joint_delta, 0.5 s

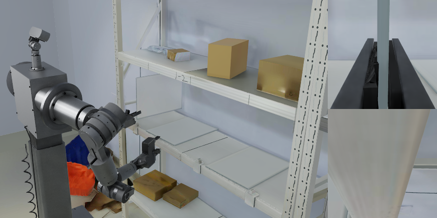R joints 113 -93 -96 -57 -36 -7 118, 675 -43 -32, 88 47 0, 0 -1 -100, 93. L joints 61 77 -31 -67 77 66 -105, 703 223 99, 98 1 19, 1 -100 0, 4. Torso joints 68. Base. Camera -505 -1735 961, 55 76 -34, 81 -59 0

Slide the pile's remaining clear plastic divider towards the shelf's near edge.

R515499510526499485500501 L500500500500500500500496 B500500500
